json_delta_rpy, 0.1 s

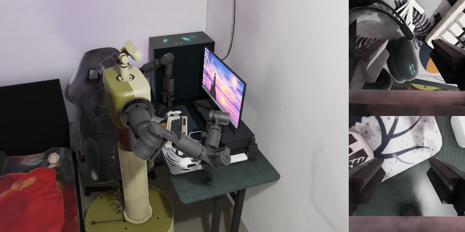R 413 -172 55, 6 9 -99, 84 -55 1, 54. L 380 429 105, -11 -11 -99, 22 -97 9, 53. Camera -292 -1392 1320, 31 77 -56, 93 -37 0

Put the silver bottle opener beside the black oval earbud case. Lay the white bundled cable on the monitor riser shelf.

{"right": {"position": {"x": 11.2, "y": 21.8, "z": 0.2}, "rotation": {"roll": 1.1, "pitch": -0.3, "yaw": -6.4}, "grip": 0.73}, "left": {"position": {"x": 11.4, "y": 0.5, "z": -10.9}, "rotation": {"roll": 1.7, "pitch": -3.5, "yaw": -5.1}, "grip": 0.72}}
